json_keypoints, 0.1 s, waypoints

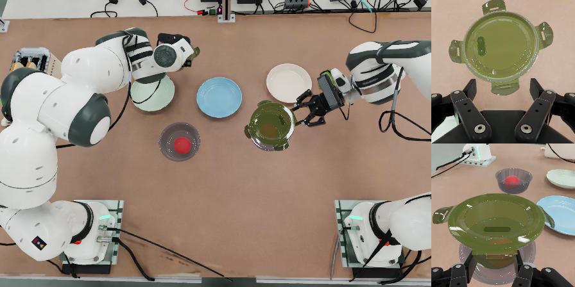R 368 -248 143, -22 80 -56, 96 27 0, 54. L 675 224 65, 53 7 -84, -8 -99 -13, 78. Camera -31 20 1041, 32 3 -95, 0 -100 -3
{"right": {"points": [394.4, -343.8, 210.0, 332.2, -258.0, 142.7, 403.1, -238.2, 142.6]}, "left": {"points": [611.0, 215.6, 166.6, 671.3, 175.4, 59.2, 678.9, 272.0, 71.8]}}

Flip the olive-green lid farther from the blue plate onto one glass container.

{"right": {"points": [395.6, -344.1, 190.6, 352.9, -252.8, 123.2, 386.2, -243.7, 123.2]}, "left": {"points": [611.3, 215.5, 166.3, 671.5, 175.2, 58.8, 679.2, 272.1, 71.5]}}
